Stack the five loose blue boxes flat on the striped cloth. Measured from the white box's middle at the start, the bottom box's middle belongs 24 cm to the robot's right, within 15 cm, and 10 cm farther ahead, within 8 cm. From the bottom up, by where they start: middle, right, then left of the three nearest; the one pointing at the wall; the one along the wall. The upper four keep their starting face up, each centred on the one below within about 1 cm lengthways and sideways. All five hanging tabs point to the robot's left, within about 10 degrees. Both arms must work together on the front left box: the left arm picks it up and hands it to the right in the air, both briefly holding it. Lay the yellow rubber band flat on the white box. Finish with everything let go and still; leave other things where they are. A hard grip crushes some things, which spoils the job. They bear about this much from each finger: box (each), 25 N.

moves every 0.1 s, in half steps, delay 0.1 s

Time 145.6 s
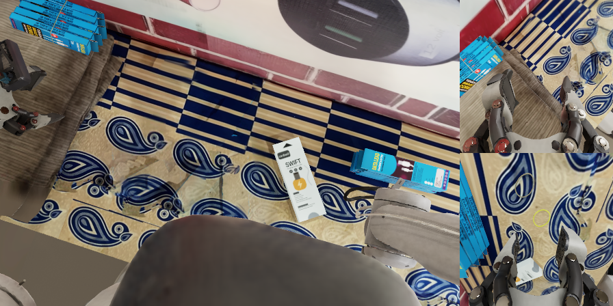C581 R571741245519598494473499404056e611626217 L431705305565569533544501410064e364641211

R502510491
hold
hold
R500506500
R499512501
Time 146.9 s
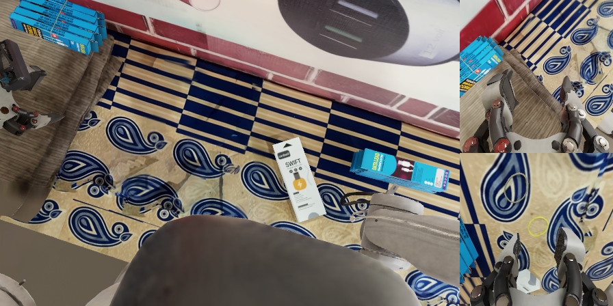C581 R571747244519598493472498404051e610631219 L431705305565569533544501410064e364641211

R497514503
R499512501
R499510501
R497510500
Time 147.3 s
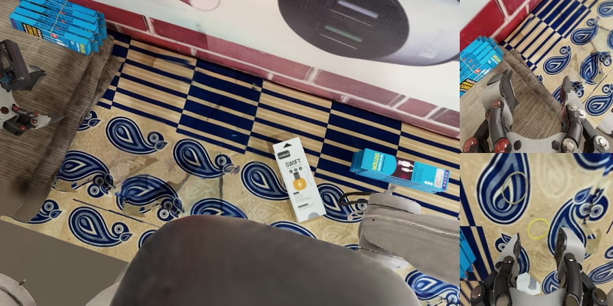C581 R571749244519598493472498404051e609632220 L431705305565569533544501410064e364641211

R497510500
R500510500
R500508500
R500506500
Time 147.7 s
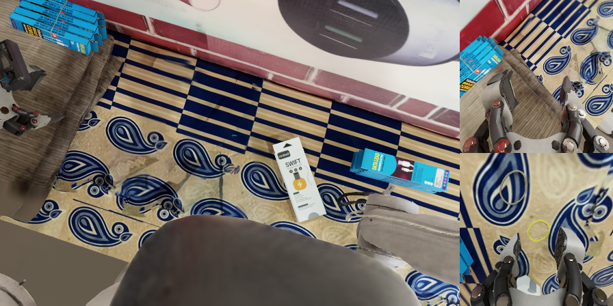C581 R571751244519598493472498404051e609633221 L431705305565569533544501410064e364641211

R500506500
R500506500
R500506500
R500500500
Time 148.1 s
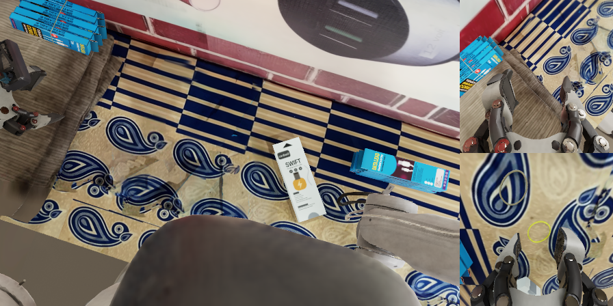C581 R571751245519598493472498404050e609633221 L431705305565569533544501410064e364641211

hold
R500498500
R500496500
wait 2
R499500499
R497502497
R499502499501500501494
R499500499501500501494
R500500497500500500487
R499500499500500500487
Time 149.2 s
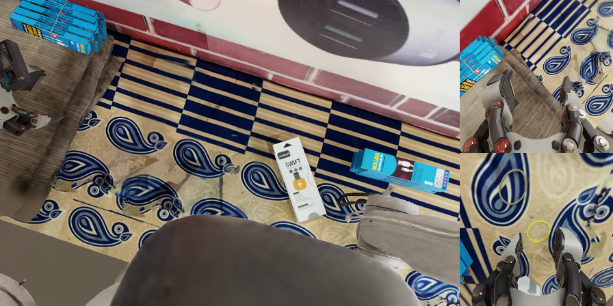C581 R571751244518598493472499404042e609633221 L431705305565569533544501410064e364641211

R500500500500500500487
R500500500500500500487
R500500500500500500487
R500500500500500500487
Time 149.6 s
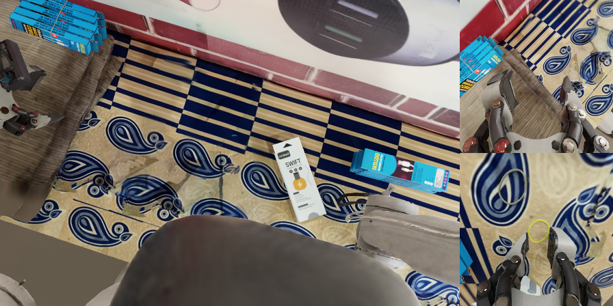C581 R571751244518598493472499404023e609633221 L431705305565569533544501410064e364641211

R500500500500500500488
R500500500500500500490
R500500500500500500492
R500500500500500500494
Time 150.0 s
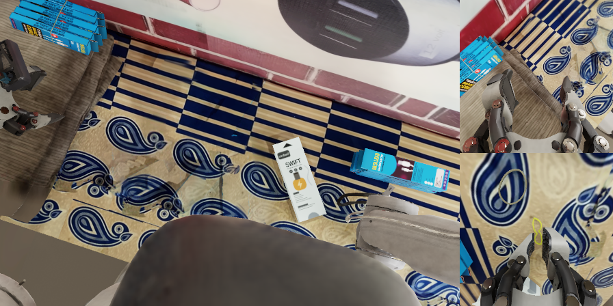C581 R571751244518598493472499404009e609633221 L431705305565569533544501410064e364641211

R500500500500500500495
R500500500500500500495
R500500500500500500495
R500492500500500500504
R500484500
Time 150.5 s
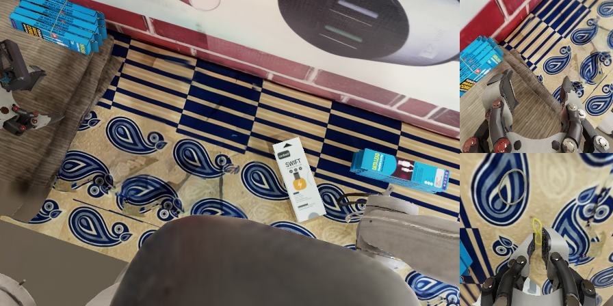C581 R571751244518598493472499404009e609632220 L431705305565569533544501410064e364641211

R500464500
R501446501
R500462506
R499484507
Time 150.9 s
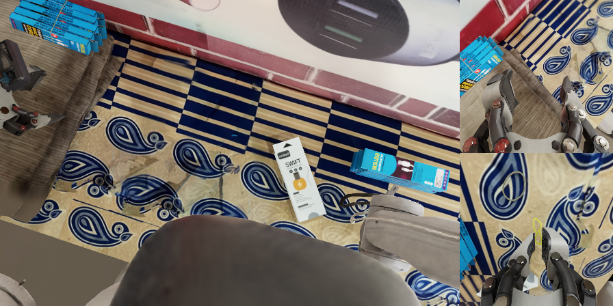C581 R571744244519598493472499404009e610629219 L431705305565569533544501410064e364641211

hold
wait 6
R487490512
R472480523
R439476553
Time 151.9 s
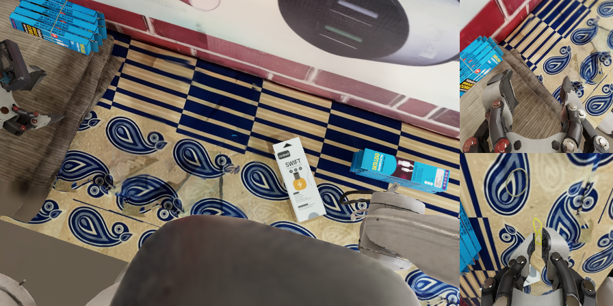C581 R568742246518598493471498404009e608629221 L431705305565569533544501410064e364641211

R417476573
R397488586
R392498586
R393504582e421548569
